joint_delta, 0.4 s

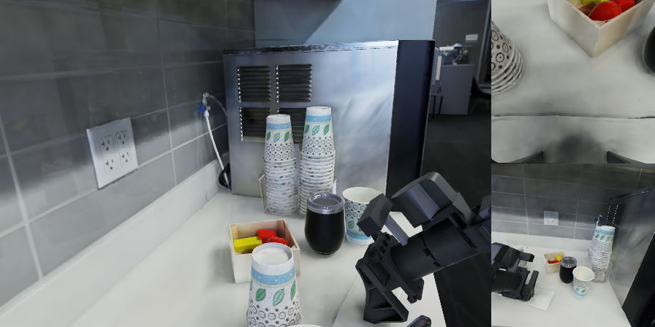R joints 1 84 32 8 -5 -6, 336 15 16, 71 10 -70, 14 -99 1, 73. Camera 190 499 428, 62 -72 -31, -76 -64 -5

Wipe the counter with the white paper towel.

R527544534462515519500
